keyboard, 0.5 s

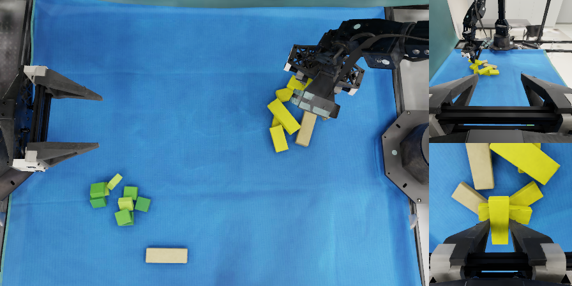R 235 756 317, 0 100 1, -93 0 37, 27. L -173 523 159, 99 10 0, 0 -1 -100, 68. Camera 801, 2 97 23, 100 -2 0

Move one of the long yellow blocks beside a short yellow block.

R> a33 r32 w7 x13
